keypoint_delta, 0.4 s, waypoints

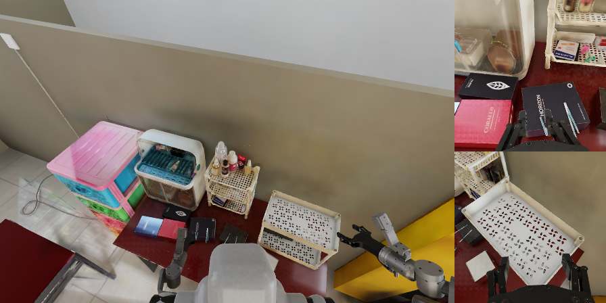R 481 792 319, -32 58 75, 92 0 40, 72. L -187 1092 428, 9 44 90, 100 -1 -10, 25. Camera 1273, 1 73 68, 100 -1 0

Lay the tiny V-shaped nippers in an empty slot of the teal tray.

L532550478478517497491516490
